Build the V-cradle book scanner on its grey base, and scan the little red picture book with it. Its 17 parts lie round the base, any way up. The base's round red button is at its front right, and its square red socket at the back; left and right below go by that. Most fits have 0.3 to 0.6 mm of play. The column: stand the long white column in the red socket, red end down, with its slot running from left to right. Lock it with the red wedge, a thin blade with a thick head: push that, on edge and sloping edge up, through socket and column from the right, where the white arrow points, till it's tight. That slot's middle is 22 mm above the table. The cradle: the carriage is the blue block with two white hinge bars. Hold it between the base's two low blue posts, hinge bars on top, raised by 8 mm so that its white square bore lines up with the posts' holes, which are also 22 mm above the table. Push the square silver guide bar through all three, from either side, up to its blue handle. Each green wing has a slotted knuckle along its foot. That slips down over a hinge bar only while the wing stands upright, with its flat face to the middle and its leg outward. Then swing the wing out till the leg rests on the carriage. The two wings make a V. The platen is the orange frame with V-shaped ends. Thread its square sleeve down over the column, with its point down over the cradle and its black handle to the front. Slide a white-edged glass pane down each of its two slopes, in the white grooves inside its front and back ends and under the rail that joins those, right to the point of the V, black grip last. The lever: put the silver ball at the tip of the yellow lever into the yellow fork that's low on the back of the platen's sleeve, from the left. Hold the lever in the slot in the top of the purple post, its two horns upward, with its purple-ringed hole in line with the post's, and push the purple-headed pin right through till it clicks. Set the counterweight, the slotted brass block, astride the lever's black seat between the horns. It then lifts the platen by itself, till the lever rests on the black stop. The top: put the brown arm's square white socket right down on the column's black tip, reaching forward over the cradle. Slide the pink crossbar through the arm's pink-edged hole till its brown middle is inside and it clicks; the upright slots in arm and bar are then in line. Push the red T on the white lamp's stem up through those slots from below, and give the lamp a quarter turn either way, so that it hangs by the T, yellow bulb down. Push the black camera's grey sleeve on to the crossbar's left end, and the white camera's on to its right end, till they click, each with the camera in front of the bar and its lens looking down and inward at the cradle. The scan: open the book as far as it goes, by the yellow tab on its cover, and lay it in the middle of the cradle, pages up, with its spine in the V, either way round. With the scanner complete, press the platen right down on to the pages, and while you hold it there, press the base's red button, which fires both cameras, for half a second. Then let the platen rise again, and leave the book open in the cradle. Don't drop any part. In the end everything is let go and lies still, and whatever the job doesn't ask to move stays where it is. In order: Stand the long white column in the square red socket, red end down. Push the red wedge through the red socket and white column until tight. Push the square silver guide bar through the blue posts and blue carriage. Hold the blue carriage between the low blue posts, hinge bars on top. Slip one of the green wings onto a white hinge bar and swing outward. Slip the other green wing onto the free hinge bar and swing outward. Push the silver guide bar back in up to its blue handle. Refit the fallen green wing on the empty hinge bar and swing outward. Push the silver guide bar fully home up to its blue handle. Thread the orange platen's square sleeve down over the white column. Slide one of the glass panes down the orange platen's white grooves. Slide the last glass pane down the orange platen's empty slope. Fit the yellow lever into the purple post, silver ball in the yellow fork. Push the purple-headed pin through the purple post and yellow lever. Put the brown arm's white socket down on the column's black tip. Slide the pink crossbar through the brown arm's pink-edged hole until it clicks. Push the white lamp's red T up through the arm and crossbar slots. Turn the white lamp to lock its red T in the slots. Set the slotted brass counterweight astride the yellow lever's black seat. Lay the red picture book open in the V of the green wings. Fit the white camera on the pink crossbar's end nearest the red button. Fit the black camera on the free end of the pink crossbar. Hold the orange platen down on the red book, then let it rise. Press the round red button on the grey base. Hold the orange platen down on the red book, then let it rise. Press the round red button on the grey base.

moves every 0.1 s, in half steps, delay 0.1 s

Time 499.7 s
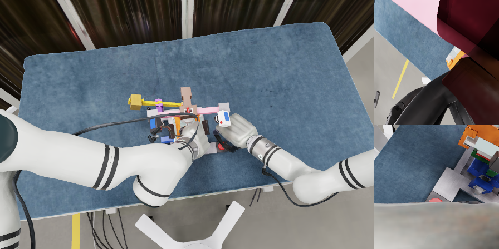C568 R531684306461587469439501579000e598589278 L498663293460587470568550553000e448561272

R496514499 L502504500
R496512501 L500504500
R498506500 L500504500
hold
L498500500
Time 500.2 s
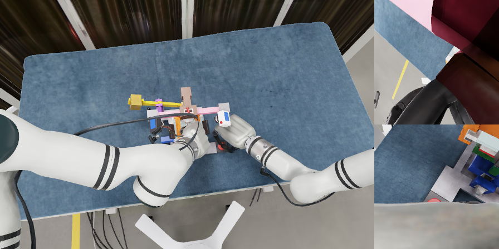C568 R530686306461587469439501579000e598591278 L498663293460587470569550553000e448562272

L498498500
L500496500
R500502500 L500498500
R500504500 L500502500
R500504500
R500504500 L500504500
L500506500
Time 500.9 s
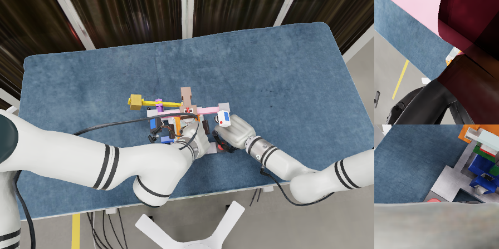C568 R530686306461586469439501579000e598591278 L498663293460587470569550553000e448561272

R500502498 L500504500
R500500498 L498502500
R500498498 L498500500
L500496500
R500502498
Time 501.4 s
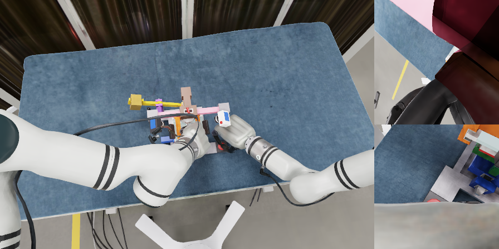C568 R530686306461586469439501579000e598591278 L498663293460587471569550553000e448562272

R502504500 L500500498
R502504500 L500502500
R502504500 L500502500
L500504500
R502502500 L500506500
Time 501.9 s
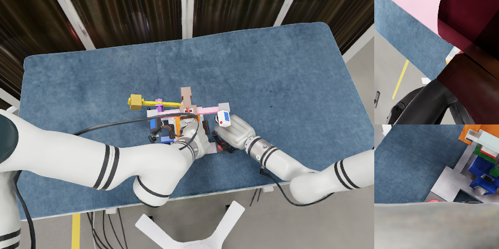C568 R530686306461586469439501579000e598591278 L498663293460587470569550553000e448561272

R500500500 L498506500
L498502500
L498500500
L498496500
L498496500
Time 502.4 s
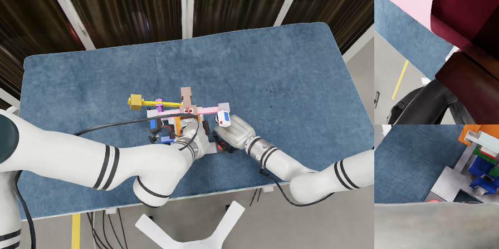C568 R530686306461586469439501579000e598591278 L498663293460587470569550553000e448562272

hold
L500502500
L502504500
L500504500
L500506500
L500506500
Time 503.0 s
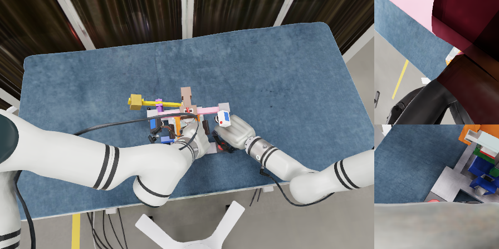C568 R530686306461586469439501579000e598591278 L498663293460587470569550553000e448562272

L498506500
L498504500
L498500500
R502480500 L498498500
R502458500502500500500
R502468502
R501488506 L500502498
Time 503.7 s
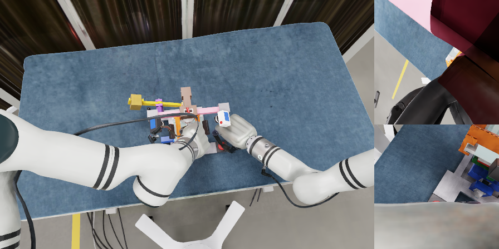C568 R530682305461586468439501579000e598588278 L498663293460587470568550553000e448562272

R501496504 L500504498
R501498504 L500504500
R501498504 L500506500
L498506500
L498504500
L498502500
L498500500
L502488498
L504476499500502498500
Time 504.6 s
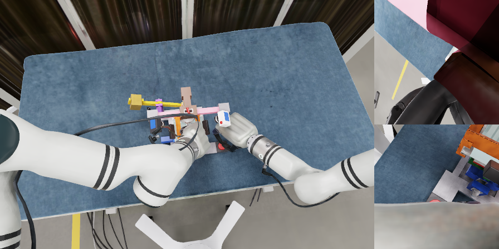C568 R530681306461587469439500579000e599587278 L498663293460587470569550553000e448561272

L506472499
L502476500
L500476500
L500476500
L502476498
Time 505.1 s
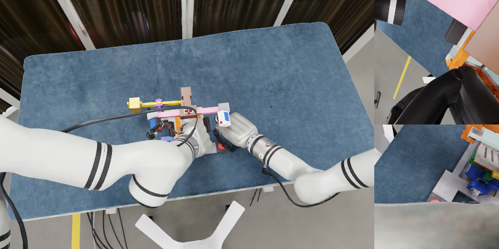C568 R530681306461587469439500579000e599587278 L498657293460587471569549552000e447556271

L502476498
L502476500
L500476500
L502474500
L502474498
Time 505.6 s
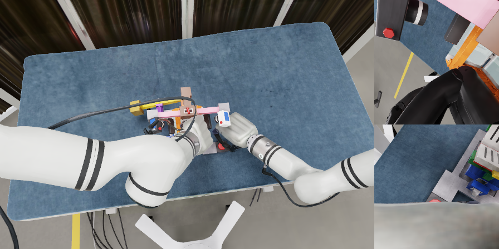C568 R530681306461587469439500579000e599587278 L498651293460587471569549552000e447551269

L498474500
L494472501498498502500
L498482502
L504494501
hold
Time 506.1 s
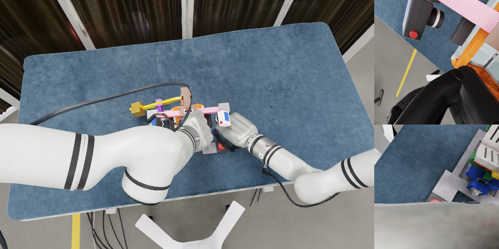C568 R530681306461587469439500579000e599587278 L498645293460586470569550553000e446547268

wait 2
L498506500
L496510499
L494514499
L494512499
L496512499
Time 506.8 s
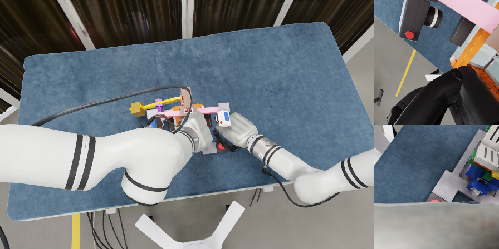C568 R530681306461587469439500579000e599587278 L497647293460587470569550553000e446548268

L498514500
L498510498
L496506499
L494508499
L494510499
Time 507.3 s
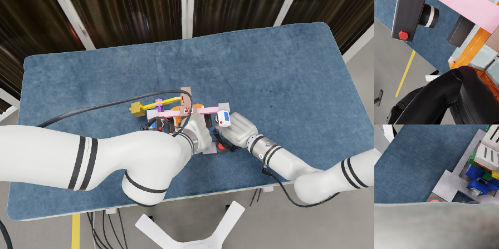C568 R530681306461587469439500579000e599587278 L497649293460587470569550553000e446549269

L494510499
L494510499
L494510499
L494510499
L494510499
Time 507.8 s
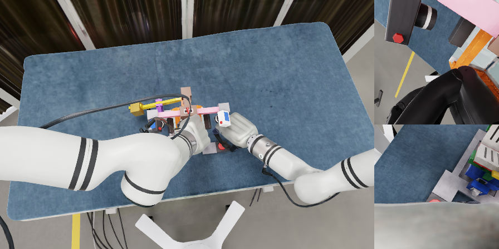C568 R530681306461587469439500579000e599587278 L497651292460587470569550553000e445551269

L494512499
L494514501
L494512501500498502500
L494514501
L494516501
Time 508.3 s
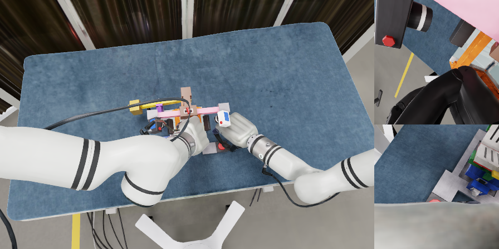C568 R530681306461587469439500579000e599587278 L496653292460587470569550553000e445553270

L496512499
L496512499
L496516499
L496514499
L496514499
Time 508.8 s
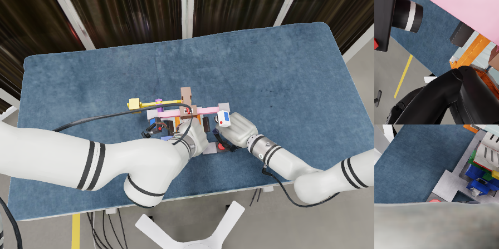C568 R530681306461587469439500579000e599587278 L496656292460587470568550553000e446555271

L496516499
L496514499
L496512499
L496514499
L496514499
